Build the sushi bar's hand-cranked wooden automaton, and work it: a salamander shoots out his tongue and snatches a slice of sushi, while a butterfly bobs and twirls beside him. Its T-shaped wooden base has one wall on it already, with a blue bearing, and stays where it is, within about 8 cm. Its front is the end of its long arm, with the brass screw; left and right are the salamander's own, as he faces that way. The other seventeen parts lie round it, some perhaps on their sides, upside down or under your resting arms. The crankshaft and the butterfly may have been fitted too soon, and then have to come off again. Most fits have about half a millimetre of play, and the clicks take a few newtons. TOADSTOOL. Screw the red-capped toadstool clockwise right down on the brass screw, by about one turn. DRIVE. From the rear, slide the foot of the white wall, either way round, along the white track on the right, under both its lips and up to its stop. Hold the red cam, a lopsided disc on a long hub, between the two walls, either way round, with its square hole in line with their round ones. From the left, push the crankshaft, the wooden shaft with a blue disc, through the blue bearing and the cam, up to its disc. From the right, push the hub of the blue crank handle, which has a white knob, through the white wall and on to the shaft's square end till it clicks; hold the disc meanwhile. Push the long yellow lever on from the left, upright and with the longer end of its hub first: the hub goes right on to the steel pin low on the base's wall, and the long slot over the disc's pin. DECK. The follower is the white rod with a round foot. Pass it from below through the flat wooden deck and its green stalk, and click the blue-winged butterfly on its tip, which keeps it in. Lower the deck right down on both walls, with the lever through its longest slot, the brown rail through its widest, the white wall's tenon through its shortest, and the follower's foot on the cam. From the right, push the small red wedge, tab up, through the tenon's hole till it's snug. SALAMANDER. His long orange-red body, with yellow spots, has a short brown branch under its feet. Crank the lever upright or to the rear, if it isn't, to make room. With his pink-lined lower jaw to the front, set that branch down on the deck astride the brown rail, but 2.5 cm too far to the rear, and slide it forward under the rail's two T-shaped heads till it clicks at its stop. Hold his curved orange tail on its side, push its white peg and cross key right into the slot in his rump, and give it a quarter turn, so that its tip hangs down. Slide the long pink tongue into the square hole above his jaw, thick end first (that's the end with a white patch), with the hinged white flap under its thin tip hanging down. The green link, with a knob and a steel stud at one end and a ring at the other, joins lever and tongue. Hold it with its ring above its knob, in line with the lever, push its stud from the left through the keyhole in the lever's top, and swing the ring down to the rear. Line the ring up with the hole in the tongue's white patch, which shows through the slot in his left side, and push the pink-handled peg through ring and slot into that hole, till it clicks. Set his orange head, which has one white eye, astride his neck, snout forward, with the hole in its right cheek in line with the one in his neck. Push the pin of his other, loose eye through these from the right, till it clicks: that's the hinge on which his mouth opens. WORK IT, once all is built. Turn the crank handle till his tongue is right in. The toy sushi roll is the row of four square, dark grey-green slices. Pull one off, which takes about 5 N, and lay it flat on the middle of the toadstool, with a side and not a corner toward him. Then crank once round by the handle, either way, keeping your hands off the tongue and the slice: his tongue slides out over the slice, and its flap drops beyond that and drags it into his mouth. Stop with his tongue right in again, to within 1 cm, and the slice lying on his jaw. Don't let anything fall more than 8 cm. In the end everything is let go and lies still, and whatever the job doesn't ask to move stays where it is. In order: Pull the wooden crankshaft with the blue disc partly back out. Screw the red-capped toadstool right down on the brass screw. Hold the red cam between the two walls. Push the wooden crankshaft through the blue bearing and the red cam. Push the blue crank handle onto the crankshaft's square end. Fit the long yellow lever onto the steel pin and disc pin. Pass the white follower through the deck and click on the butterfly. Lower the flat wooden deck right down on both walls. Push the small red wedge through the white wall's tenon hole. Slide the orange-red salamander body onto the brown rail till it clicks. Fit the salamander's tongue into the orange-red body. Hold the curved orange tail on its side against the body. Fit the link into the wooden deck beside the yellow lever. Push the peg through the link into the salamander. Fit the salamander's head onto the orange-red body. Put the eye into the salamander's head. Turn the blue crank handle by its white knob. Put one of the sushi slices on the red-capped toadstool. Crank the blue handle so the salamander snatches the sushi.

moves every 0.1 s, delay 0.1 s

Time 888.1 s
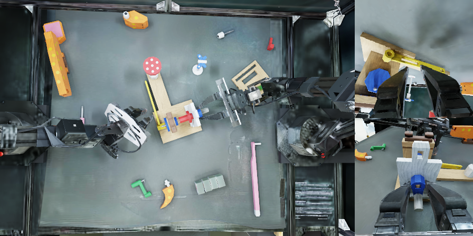C585 R529692262411528465462494592023 L491701263547583529423524559020

L503492510487481496500
L504493508486481496500
L504494508486481496500
L505494507486481496500
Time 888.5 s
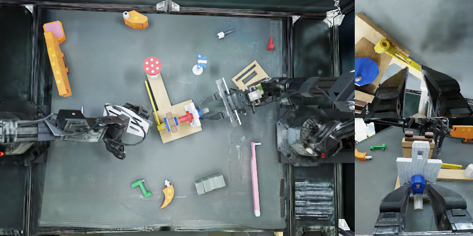C585 R529692262410528465462494592023 L489701267542587525412533534020

L505496506486481496500
L506495505486482496500
L506497504486482496500
L507497504486482496500
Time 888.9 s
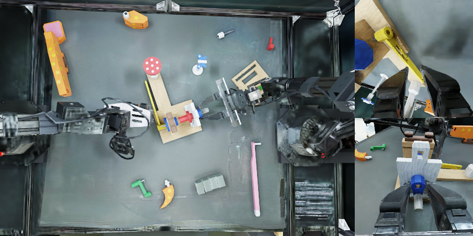C585 R529692262410528465462494592023 L489702269539590520408538508020

L508497503485482496500
L509496502485482496500
L510495502485482495500
L512497502488486495500
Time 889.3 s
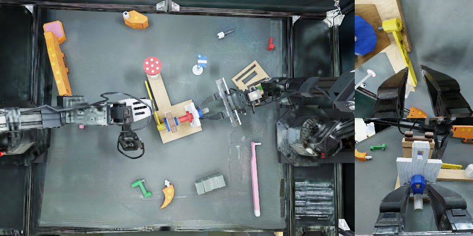C585 R529692262410528465462494592023 L489702269538592512410539480020

L513499502491490496500
L514500502493492496500
L512498501496495496500
L510495501498498497500
